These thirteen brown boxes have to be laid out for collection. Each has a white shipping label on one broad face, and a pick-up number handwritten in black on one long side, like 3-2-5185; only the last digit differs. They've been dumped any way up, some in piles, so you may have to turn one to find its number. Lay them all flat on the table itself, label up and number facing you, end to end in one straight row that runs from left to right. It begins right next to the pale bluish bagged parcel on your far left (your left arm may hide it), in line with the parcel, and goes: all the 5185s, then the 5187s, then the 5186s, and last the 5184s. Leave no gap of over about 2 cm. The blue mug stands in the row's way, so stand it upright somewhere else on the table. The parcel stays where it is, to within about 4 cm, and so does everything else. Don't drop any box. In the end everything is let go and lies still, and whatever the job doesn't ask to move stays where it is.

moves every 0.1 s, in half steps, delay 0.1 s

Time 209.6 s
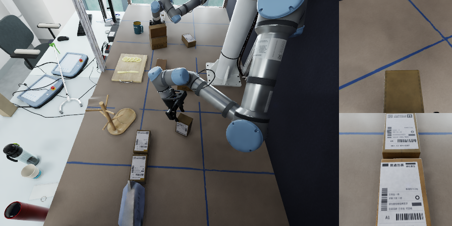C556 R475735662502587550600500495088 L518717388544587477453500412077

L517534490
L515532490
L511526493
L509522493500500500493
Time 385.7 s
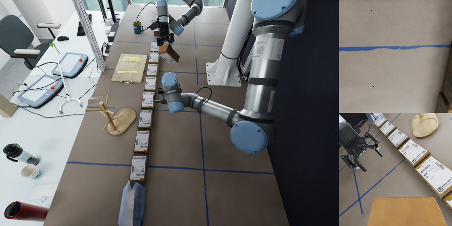C556 R496699518508568427423550539085 L502722438502588548400500505087

R563610665470456577490
R572598676468458580490
R576582675470462577490
R577562665473468569490
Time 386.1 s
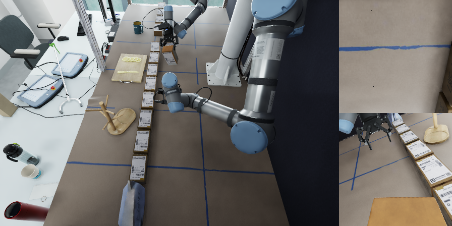C556 R503712538501560420405526518085 L502722438502588548400500505087

R569544642478474559490
R555528607482482544490
R537516571489488529490
R522510540494494517490
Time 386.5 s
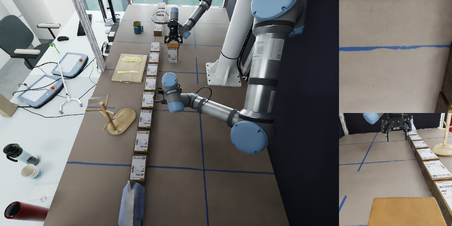C556 R511717554496552414400504507085 L502722438502588548400500505087

R512506519497496508490
R507504507
R504504502
R504502500
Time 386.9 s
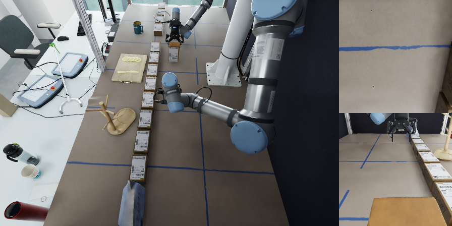C556 R512717557496550414400500505085 L502722438502588548400500505087

hold
hold
hold
hold
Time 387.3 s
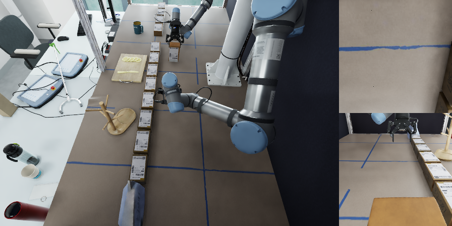C556 R513717557496550414400500505085 L502722438502588548400500505087

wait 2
R498510500
R500522500
R500530500
R500536500
R500536500
R500532500
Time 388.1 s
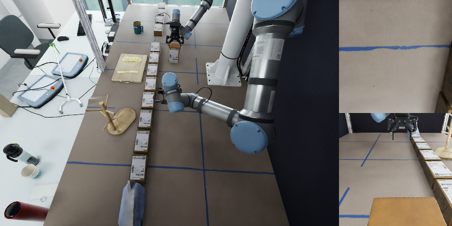C556 R513721556496550414400500505085 L502722438502588548400500505087

R498526500
R498518500
R498512500
R500508500500500500514
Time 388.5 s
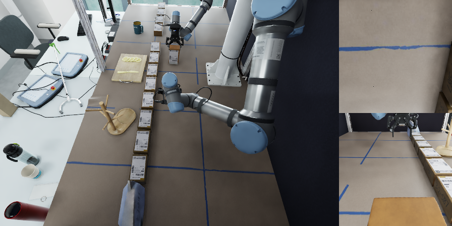C556 R513724556496550414400500505085 L502722438502588548400500505087

R500504500
R500502502
hold
R501498506514500501500
